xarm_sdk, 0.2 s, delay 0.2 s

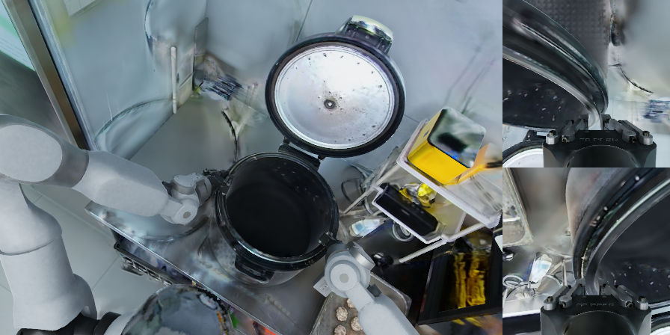R 416 -336 290, 63 -10 -77, 35 92 16, 18. L 517 3 297, 72 -34 -61, 35 93 -12, 18. Camera -1 -4 1196, 53 -5 -85, 22 -96 19
right.set_servo_cartesian([416.3, -336.3, 290.4, 168.4, 38.0, 152.1])
right.set_gripper_position(150)
left.set_servo_cartesian([516.7, 2.6, 296.5, -169.0, 51.7, 168.3])
left.set_gripper_position(150)

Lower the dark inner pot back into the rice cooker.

right.set_servo_cartesian([415.5, -336.3, 289.7, 168.6, 38.0, 152.2])
right.set_gripper_position(336)
left.set_servo_cartesian([516.8, 5.2, 296.1, -169.0, 51.7, 168.5])
left.set_gripper_position(335)
